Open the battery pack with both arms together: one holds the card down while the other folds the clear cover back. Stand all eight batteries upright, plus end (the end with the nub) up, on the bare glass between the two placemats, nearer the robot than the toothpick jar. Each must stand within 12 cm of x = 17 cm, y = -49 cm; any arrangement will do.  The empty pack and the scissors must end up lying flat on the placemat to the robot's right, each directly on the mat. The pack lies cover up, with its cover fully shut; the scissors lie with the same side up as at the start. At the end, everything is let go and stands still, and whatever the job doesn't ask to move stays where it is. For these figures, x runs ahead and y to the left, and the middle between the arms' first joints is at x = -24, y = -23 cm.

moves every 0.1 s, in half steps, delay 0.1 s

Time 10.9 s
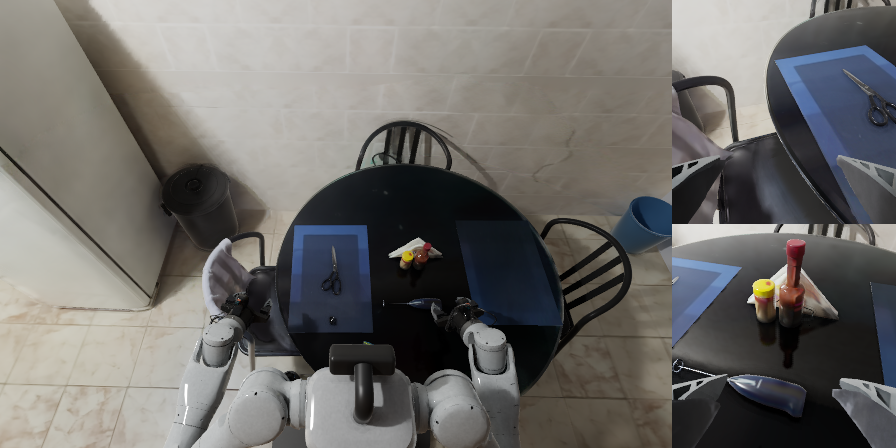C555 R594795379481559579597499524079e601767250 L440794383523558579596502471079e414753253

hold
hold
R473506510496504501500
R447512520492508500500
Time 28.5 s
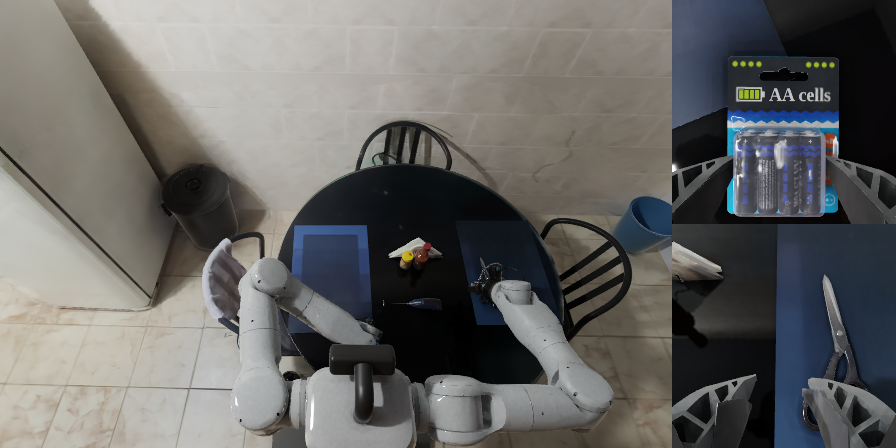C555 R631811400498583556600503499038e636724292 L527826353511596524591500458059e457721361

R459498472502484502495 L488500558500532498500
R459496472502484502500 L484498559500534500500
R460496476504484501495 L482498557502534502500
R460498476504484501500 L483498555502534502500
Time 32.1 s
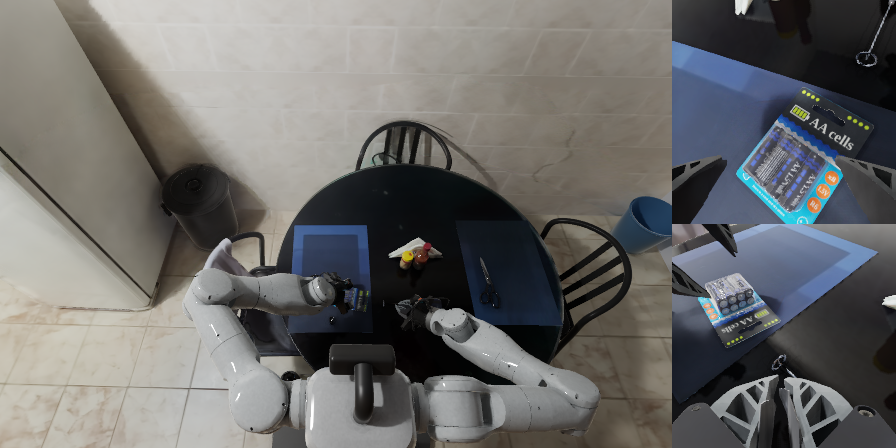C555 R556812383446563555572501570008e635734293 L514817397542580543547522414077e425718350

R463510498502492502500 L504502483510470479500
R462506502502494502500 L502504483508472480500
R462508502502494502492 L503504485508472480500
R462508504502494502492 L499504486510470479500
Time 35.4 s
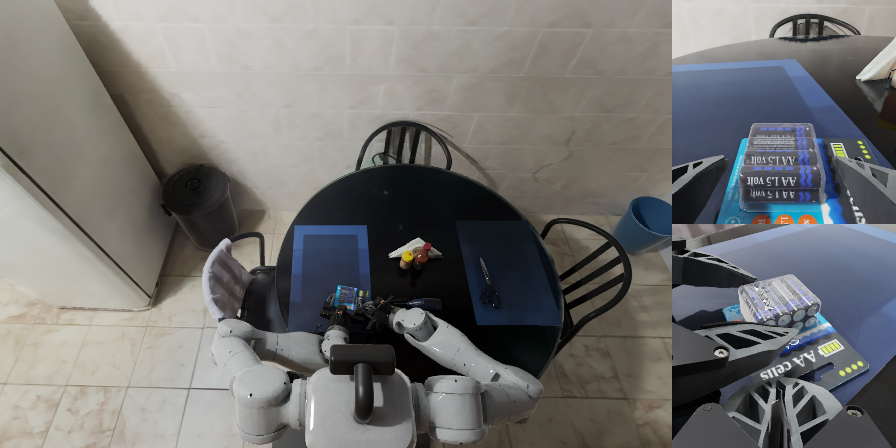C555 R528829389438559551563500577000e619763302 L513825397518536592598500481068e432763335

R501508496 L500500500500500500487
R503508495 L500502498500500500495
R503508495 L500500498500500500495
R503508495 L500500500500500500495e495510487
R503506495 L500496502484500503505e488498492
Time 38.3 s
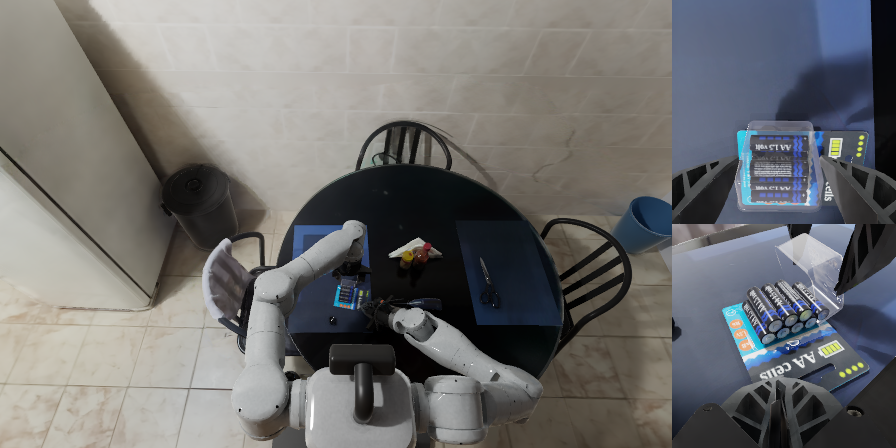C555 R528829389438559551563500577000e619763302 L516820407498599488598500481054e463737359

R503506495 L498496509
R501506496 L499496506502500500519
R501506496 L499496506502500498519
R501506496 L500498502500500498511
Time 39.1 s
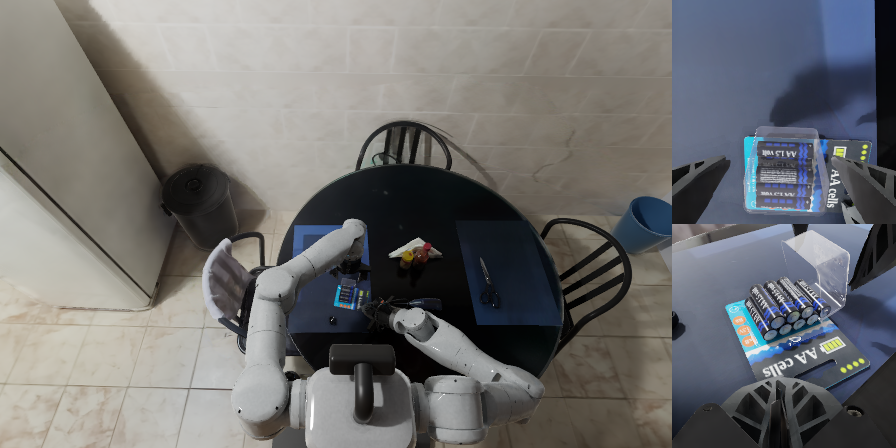C555 R529828387439561550563500577000e620761301 L515819408498600494598501483072e462735359

R530440496505498515507 L497504466531506493500
R545454492506500517506 L498504464531504493500
R550458495507502521500e529462463 L498506462531502493500
R553466491505500523509e525464464 L497508460529504494500
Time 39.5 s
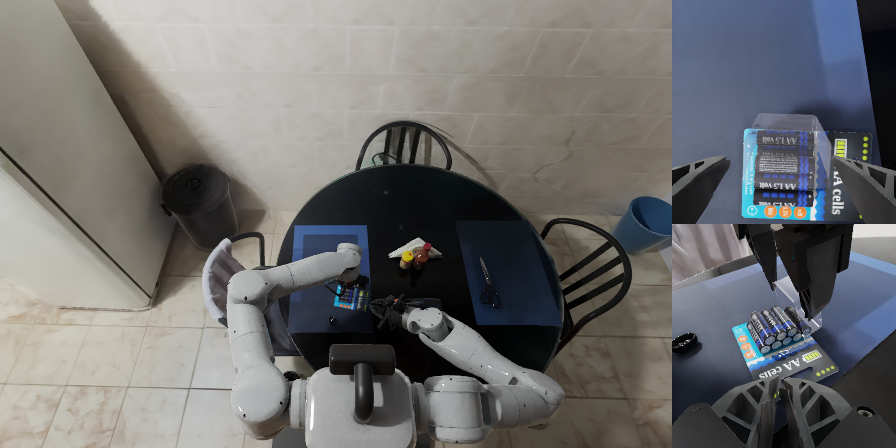C555 R536817386432552552563505578008e627753297 L514819403503598520598501482072e445734357

R556466494505502523507 L498508462529504494500
R536482496503502512500 L500508471515502495500
R528484498504500509507 L500508471511502496500
R528472496505500515507 L496504482520500496500
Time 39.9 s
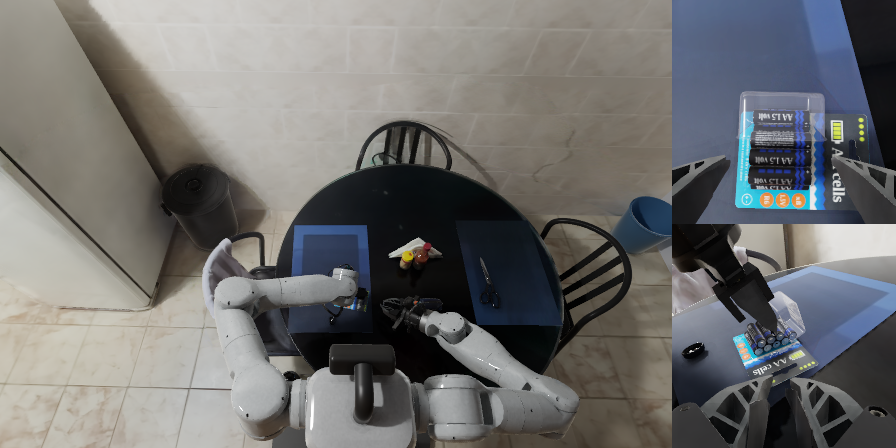C555 R544812384426541553562511578017e630747292 L514820398507593537598500481072e437736353

R536478498504502511500 L496510472516502497500
R518486498503500505500 L498508480508502498500
R514488499501500506507 L497506486506502501492
R515482501502500510507 L497504488510500500492
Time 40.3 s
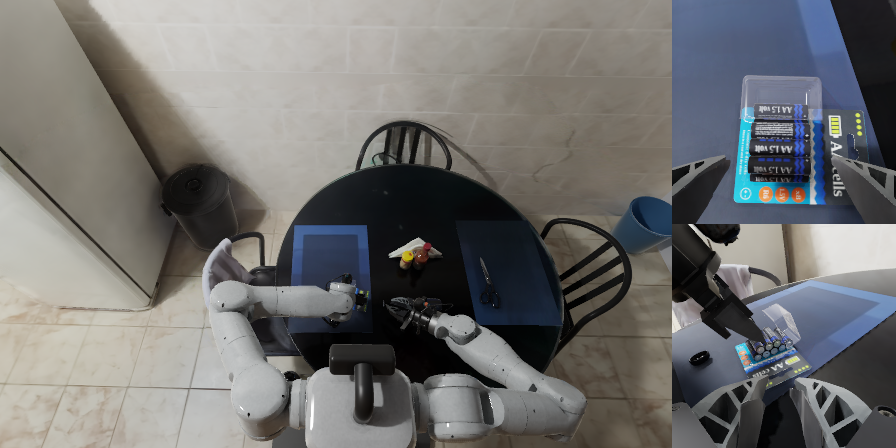C555 R549809383423535554561514578023e632743291 L513820396509588547598500481070e433738351

R516484501504500507500 L497506484508500498495
R513486501503500505500 L497506486506500499500
R510488500503500505500 L498504490506500499500
R509488502 L498506490
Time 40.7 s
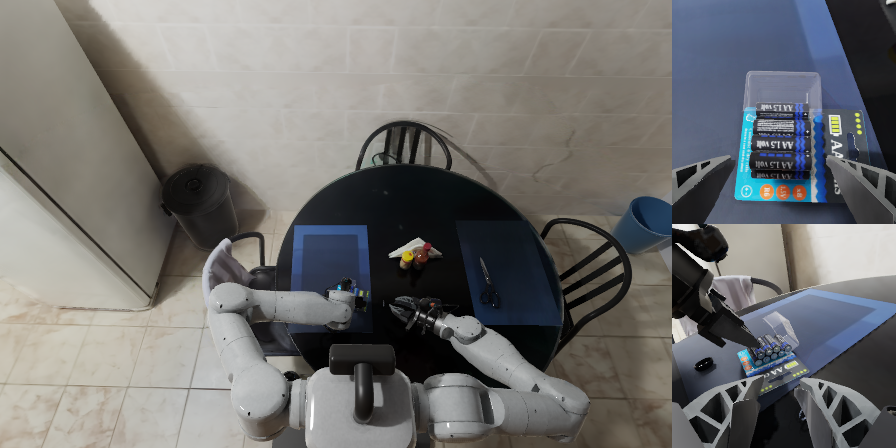C555 R552807383422531554560516578028e633742290 L513820394510584553598500481064e433739350

R506490501501500504500 L498506490504500499500
R507486503503500505500 L498504492506500499500
R508488500503500505500 L498506490504502499500
R504490501 L497504495
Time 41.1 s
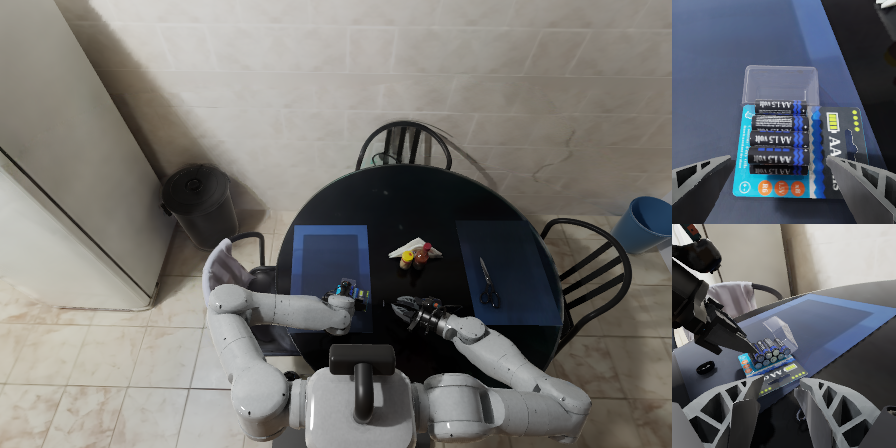C555 R554806383421528555560517578028e633741290 L513820393511582556598500481064e432740350

R500492502 L499504494
R498492502 L499502496
R497492503 L499502496
R497492503
R498494502
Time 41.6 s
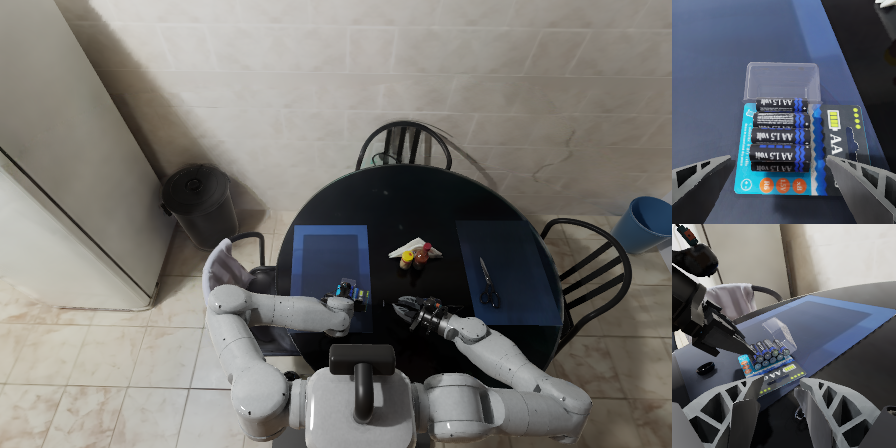C555 R555806383421527555560517578028e633741290 L513820393511582556598500481064e431740350

R498496500
hold
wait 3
R479482507503500516500 L502516510
R459466511506500529500 L503532522500502500500
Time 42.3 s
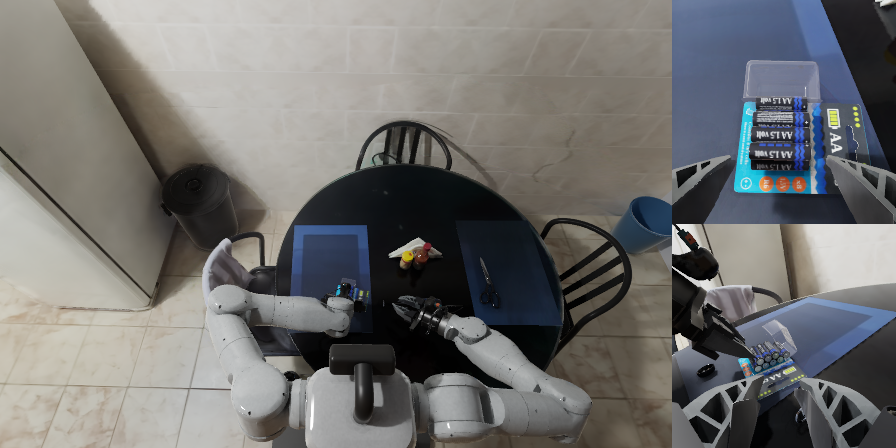C555 R554804383420525555559518578028e633742290 L513821393511582556598500481064e432740350

R452464514508502535500 L500530518
R455464518508502535500 L499518513
R474480512505500522500 L503506505500500500481
R493494506 L500502502500500500481
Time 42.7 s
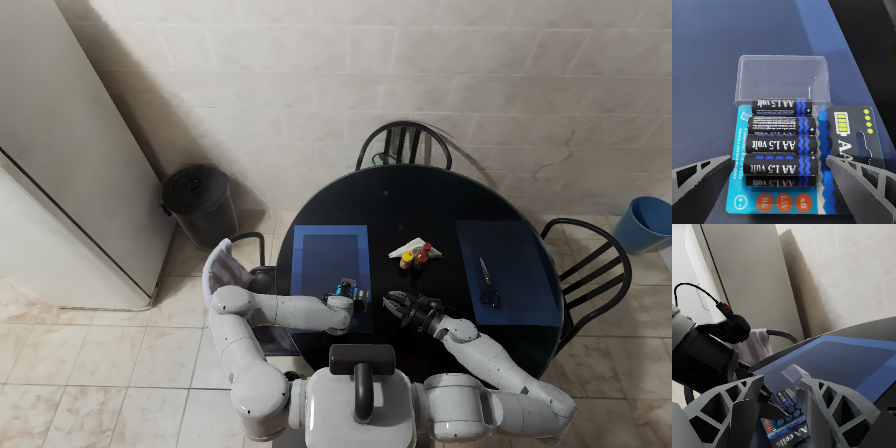C555 R545797385417503556554528579028e629751290 L513826396512582556598500480060e433742350

L500500500500500500490
hold
L500482492
L501462484500500498500
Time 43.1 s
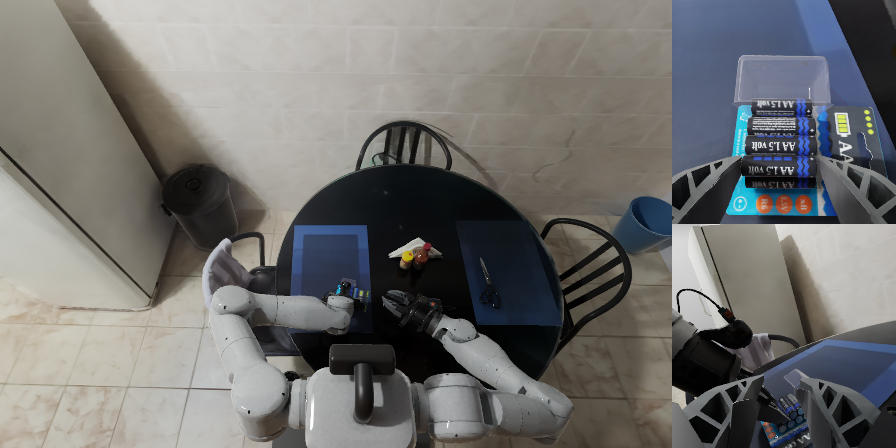C555 R544797385417502556554528579028e628752290 L513825395511582556598500480050e433742350

L517450486497502484506
L531452491496502472500
L536458496495500466500e466508475
L540464495492498465500e470514474
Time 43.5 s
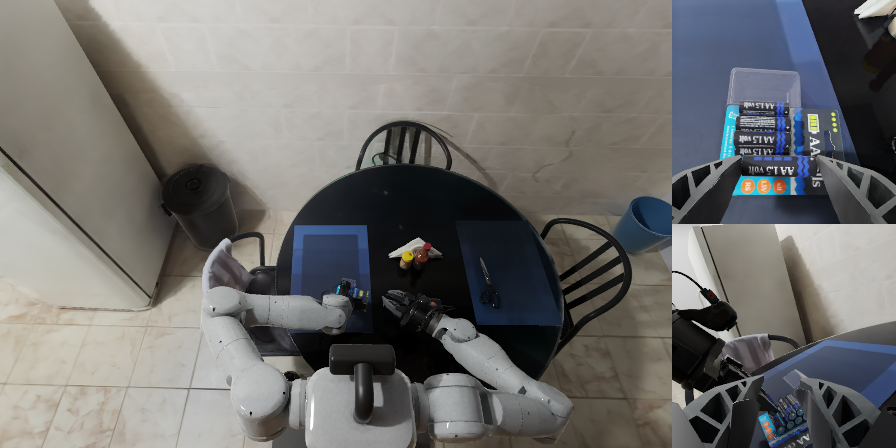C555 R544797386417502556554528579028e628752290 L517817392523581554597486479050e428740347

L540470495492498465500
L540468495493500467500
L536470496493500467500
L538468498494500464500
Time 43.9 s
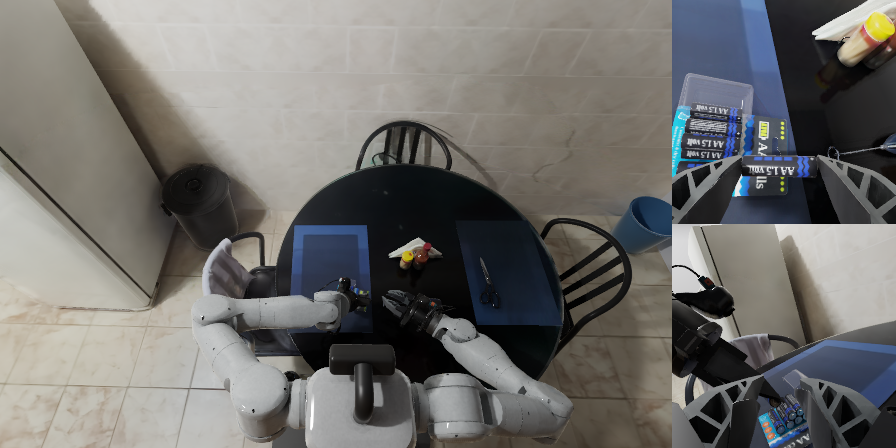C555 R544797386417502556554528579028e628752290 L526811391543576549590461480050e422742343

L536470496493498467500
L536470496493498467500
L538468496492500465500e489526476
L536472496490500465500e493528477
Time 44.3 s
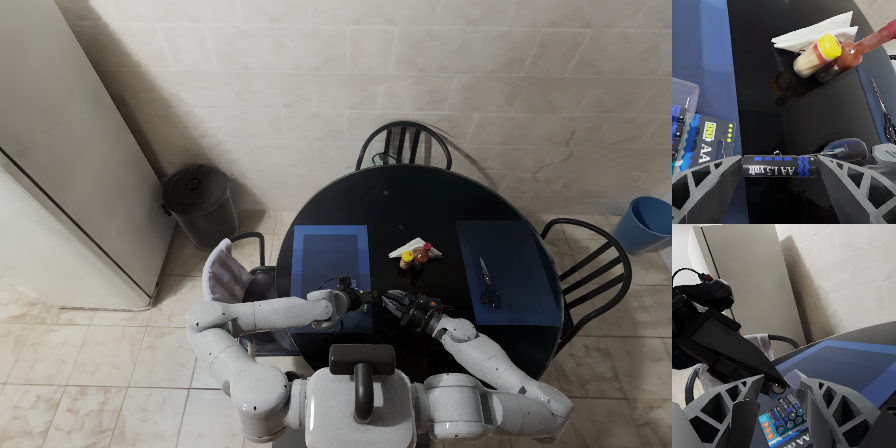C555 R544797386417502556554528579028e628752290 L534804390561565545577439483050e420744339

L535472499491498467500
L535472499493498467500
R482502512 L523480501496498480500
R464502524 L509492502
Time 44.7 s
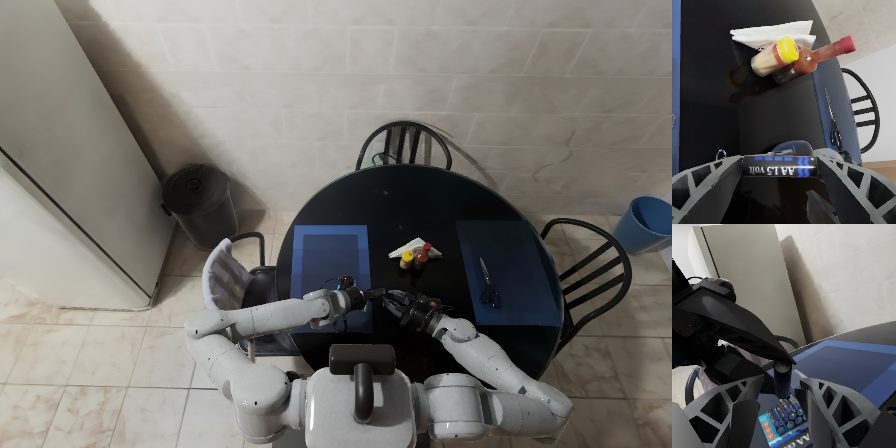C555 R544797386417502556554528579028e628753290 L541799388575551542561422486050e419748336

R468498521 L505492503
R481496514 L502494502
R493500506500500498481 L500494502
R498500500500500498481 L500496502
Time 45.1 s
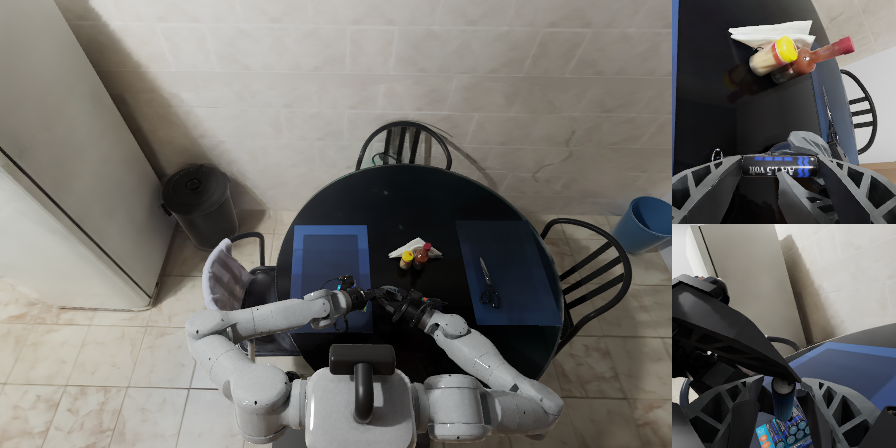C555 R539797390417502556554528579024e625757292 L542798388575551542560421487050e419749336

R500500500500500500490 L501496504
L501496504
L501496504502500500514
L500496502502500500514
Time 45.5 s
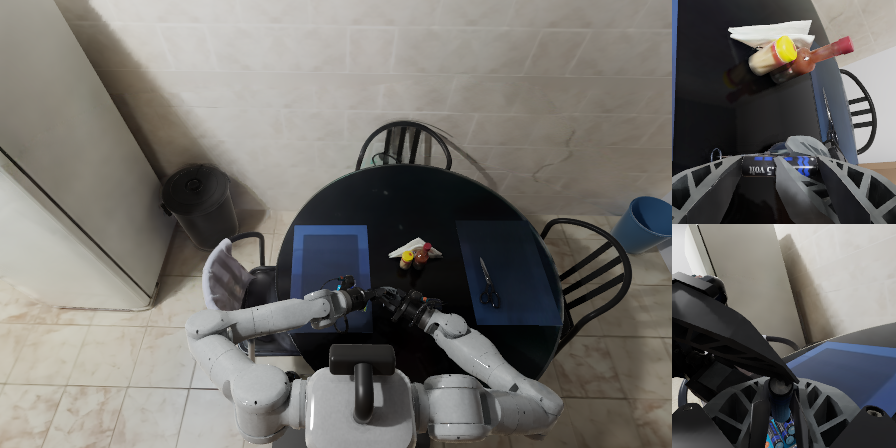C555 R539797390417502556554528579013e625757293 L542798388575551542560421487050e419749336

R500500498500500500505 L500498502500500500509
L500502500
R516506490498500492500 L478500492502500508500
R535510480497500486500 L453500483503500516500
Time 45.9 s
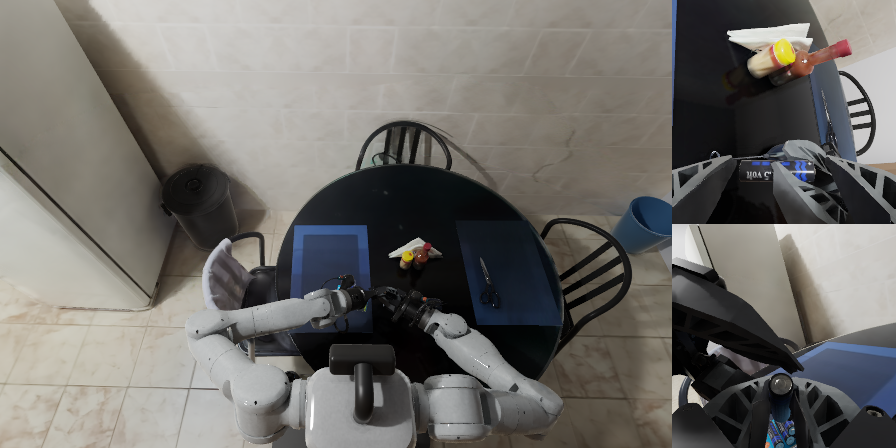C555 R539797390417502556554528579013e625757293 L542798389575550543560421487063e419749336

R545520480495500475500 L453516490505502525500
R546528484493500467500 L461534498507502533500
R546526484494500462500e524446489 L465540501508500537500e510504508
R546528484492500463500 L467540499508500537500e514510507
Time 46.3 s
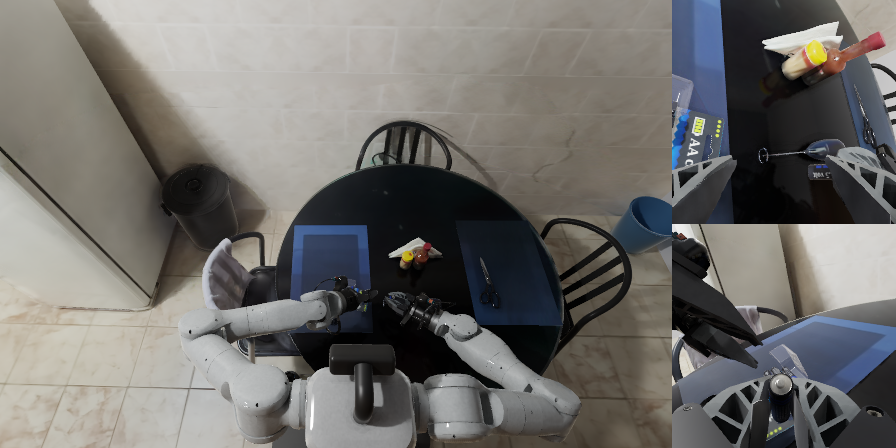C555 R548802386420521556559520578013e631746291 L532802388562564546576437484063e416745335

R543528482492500465500 L469540498505500534500
R546530484492498463500 L465542499505502534500
R538540486492498465500 L464542504508502537500
R531548493495500468500 L464542504508500537500
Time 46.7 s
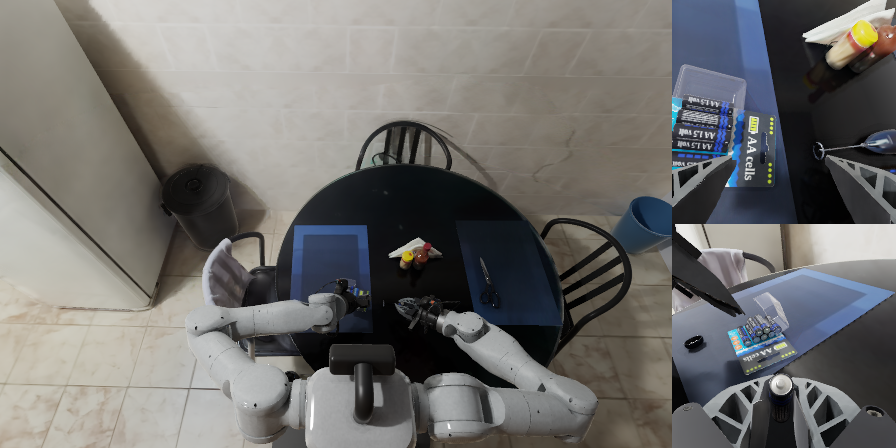C555 R557809383429546553563508577013e634737290 L524811389544575550590460481063e420746338

R513530495496500482500 L482524500504500520500
R500526500498500492500 L484522499501500516500
R498534502498500492500 L476526503505500522500
R500538500498502492500 L480524500505502522500
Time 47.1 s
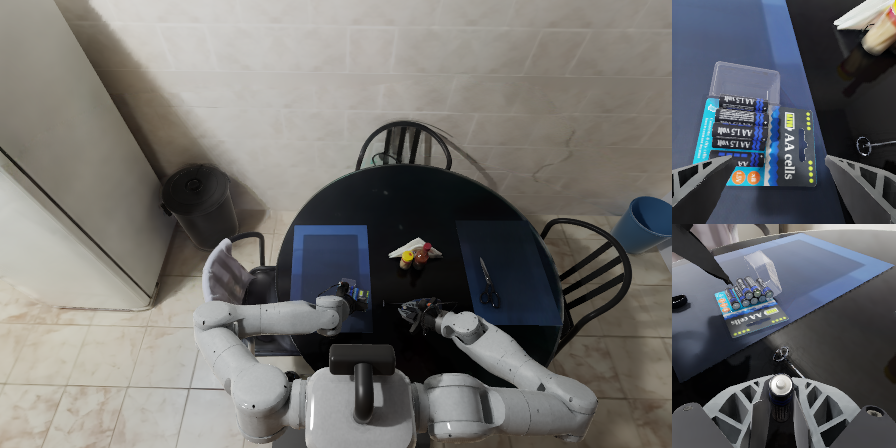C555 R560817382435556551563502578013e634737290 L519816390530580553595477481063e423747341

R501524504501500494500 L485520499501502516500e511512502
R500512502 L488516501503500514500e510514500
L487518499503498512500
L489516498500500510500
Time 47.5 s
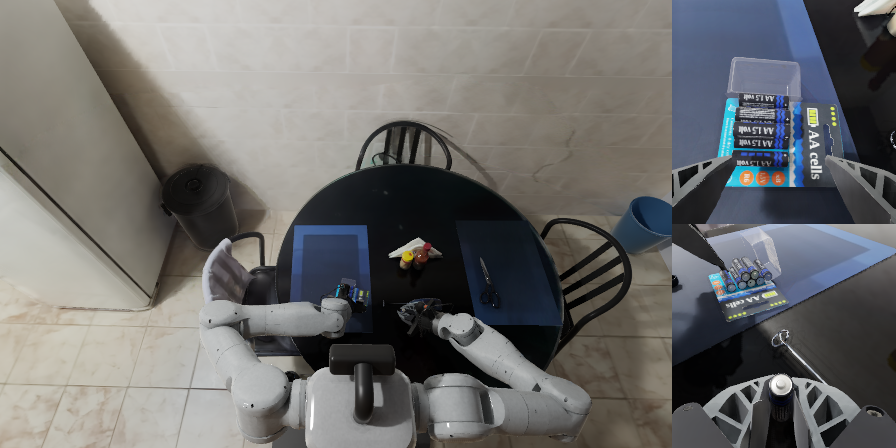C555 R560822382437559551563500578013e633741290 L516819390521581555597488480063e426748342

L489516498500500510500
L491512498500500508500
L491510498502502508500
L489510498502500508500
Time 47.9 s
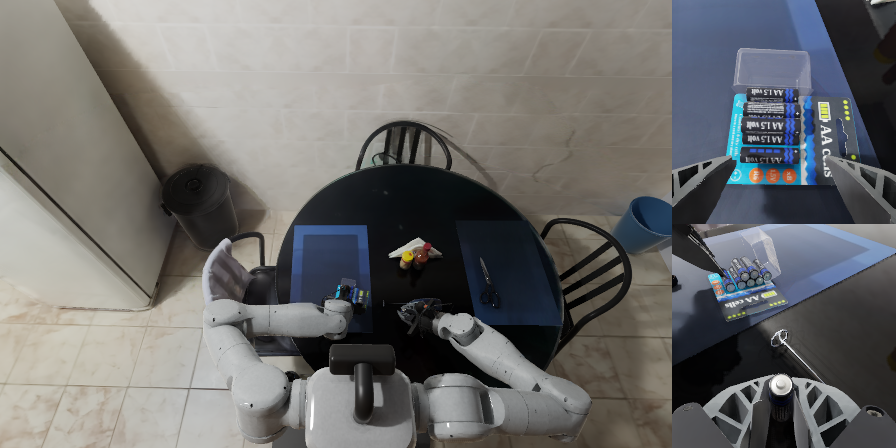C555 R560822382437559551563500578013e633741290 L514822390515582556598495480063e428749343

L491512498500500508500
L496510499
L498506498
hold
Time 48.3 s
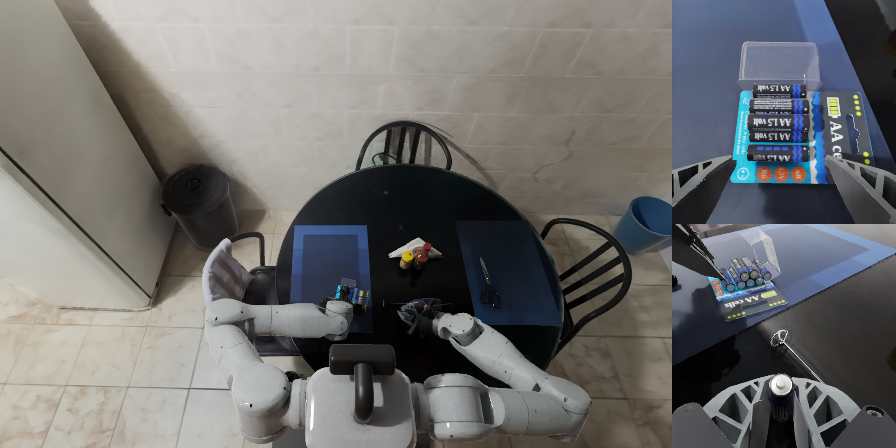C555 R560822382437559551563500578013e633741290 L513823391512582556598499480063e429749344

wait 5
R500510500 L500516510
R500520500 L500532520
R498518498 L499530516
R500510500 L500520508
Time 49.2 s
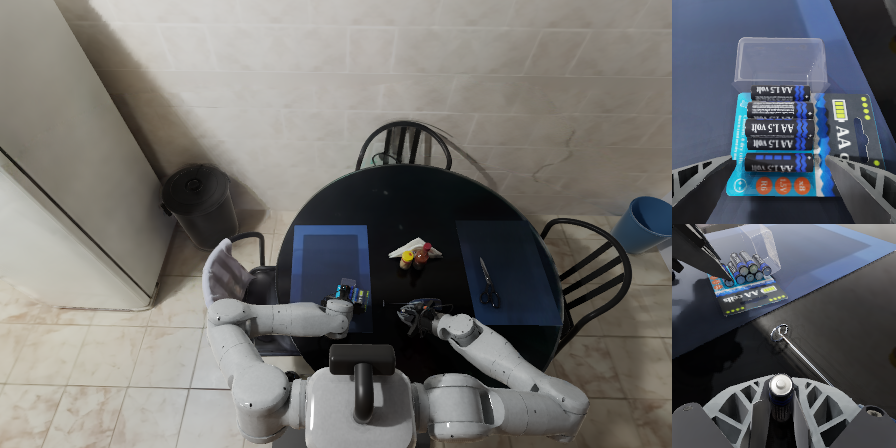C555 R560824382437559551563499578013e632742290 L513827393512582556598500480063e430750344

R500502500500502500516 L503510503500500500483
R500500500500502500516 L500504500500500500483
R498500498498500500510 L502502498500500500490
hold
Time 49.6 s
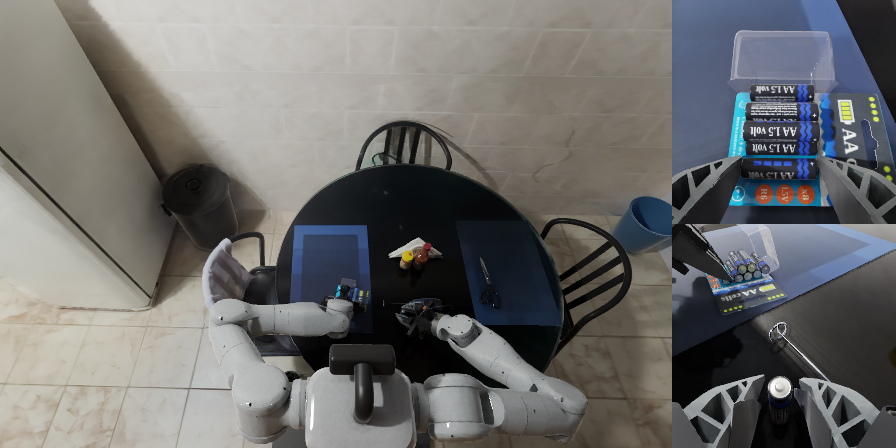C555 R560825382438559552564499577028e632743290 L513828394512582556598500480050e431751344

R500472500 L500482490
R500444500 L498462480500500498500
R491436504504500511500 L517452484499500484506
R478442503505498525500 L533452493496500472500
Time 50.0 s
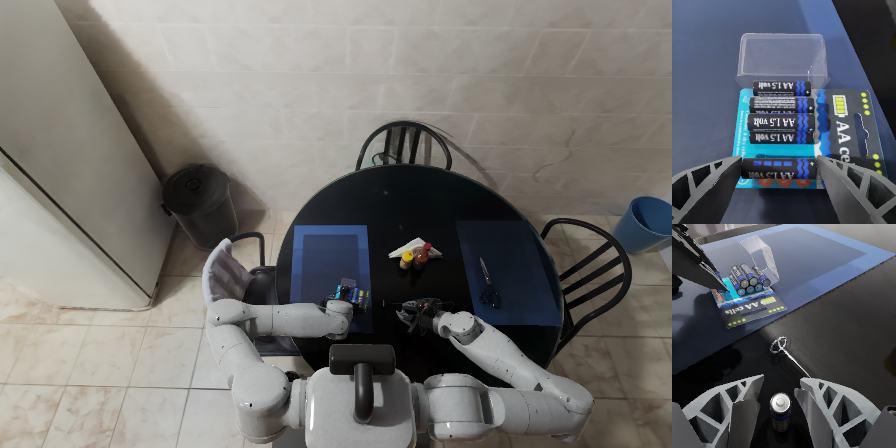C555 R560817382436557552564501577028e634739290 L513824391513582555598498480050e429750343

R474456502505498532500 L536456498493500467500
R477466507507500533500 L539458500494500464500e472506475
R473472506507502533500 L539462500494500464500e476510474
R473472506505502534500 L540466495492500465500
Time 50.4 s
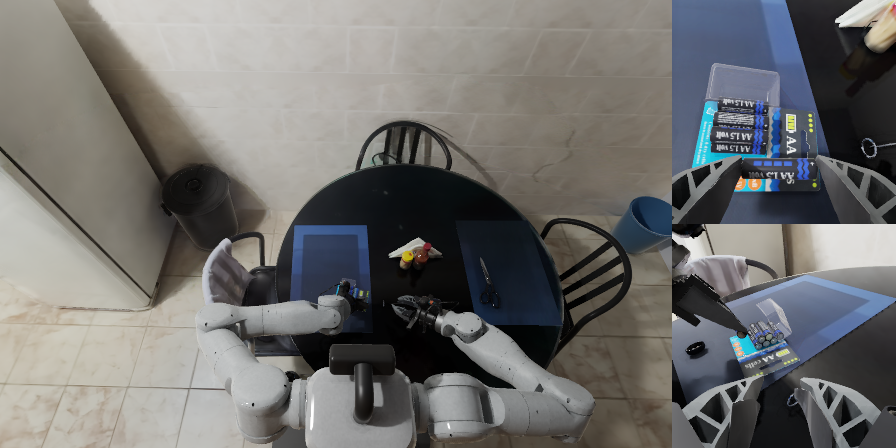C555 R555808383426540554562510578028e634739290 L520817391530580552595477480050e424749340

R470470504506500536500 L536466498493498467500
R473472508508500535500e477554491 L538466498493498467500
R471472508508500535500e473558489 L538466498492500465500
R471470508506502538500 L536464498492500465500
